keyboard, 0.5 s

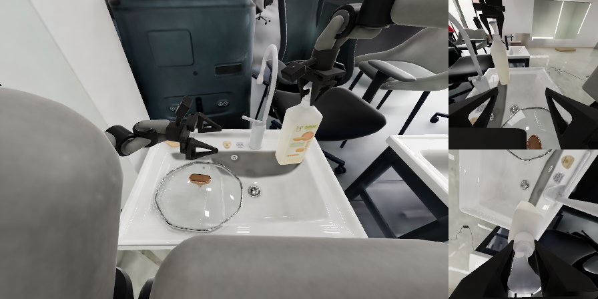R 249 261 458, 1 100 -5, -40 5 91, 36. L -23 332 362, 98 15 -9, -9 0 -100, 89. Base. Camera 500, 0 72 69, 100 0 0

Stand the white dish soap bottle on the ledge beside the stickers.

R> a35 r11 s51 e3 x36
